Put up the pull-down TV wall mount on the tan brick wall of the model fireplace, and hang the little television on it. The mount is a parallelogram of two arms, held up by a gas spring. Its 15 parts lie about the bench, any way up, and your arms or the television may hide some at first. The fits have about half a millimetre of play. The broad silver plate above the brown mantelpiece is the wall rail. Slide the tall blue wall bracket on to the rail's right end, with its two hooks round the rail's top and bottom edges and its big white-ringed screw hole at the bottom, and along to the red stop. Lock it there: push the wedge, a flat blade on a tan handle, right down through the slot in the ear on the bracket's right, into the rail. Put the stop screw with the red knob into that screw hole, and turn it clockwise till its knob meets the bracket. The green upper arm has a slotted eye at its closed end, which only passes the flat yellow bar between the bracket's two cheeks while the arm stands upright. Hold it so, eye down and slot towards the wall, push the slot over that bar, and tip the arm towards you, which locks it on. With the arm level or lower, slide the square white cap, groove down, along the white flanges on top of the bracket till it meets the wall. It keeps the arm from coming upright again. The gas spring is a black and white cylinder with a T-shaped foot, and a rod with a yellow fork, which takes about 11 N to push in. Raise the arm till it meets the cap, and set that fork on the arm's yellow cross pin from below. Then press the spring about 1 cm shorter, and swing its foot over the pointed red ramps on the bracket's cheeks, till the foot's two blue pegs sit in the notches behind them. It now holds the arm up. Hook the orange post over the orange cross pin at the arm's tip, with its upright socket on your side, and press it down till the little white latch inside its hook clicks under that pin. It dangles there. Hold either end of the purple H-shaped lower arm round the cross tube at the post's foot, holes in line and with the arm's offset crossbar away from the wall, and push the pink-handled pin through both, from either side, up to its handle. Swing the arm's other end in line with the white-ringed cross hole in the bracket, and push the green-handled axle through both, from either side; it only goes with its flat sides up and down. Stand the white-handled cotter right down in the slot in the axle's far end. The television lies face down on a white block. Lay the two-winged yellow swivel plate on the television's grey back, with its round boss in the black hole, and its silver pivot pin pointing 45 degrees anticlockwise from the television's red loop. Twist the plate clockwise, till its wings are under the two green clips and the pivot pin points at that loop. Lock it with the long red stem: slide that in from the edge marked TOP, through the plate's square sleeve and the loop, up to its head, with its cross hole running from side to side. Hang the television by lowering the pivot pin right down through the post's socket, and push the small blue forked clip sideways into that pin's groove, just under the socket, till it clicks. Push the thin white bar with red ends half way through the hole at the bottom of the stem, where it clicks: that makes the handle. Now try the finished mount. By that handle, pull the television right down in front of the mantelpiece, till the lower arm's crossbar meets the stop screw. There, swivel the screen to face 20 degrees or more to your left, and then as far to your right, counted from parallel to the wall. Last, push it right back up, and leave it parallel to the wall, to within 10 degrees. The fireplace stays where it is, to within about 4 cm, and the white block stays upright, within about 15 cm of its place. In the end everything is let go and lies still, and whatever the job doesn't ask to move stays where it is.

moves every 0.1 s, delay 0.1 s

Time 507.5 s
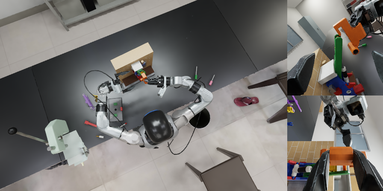C578 R500725319400500501500400502030e586728298 L483722323593492536534558426082e444731261

R501496504 L503498498
R501496504 L503498498
R501496504 L503498498
R501496504 L503498498
R501496504 L503498498
R501496504 L503498498
R501496504 L503498498
R501496504 L503498498
R501497502 L503499499
R501498501 L501499499
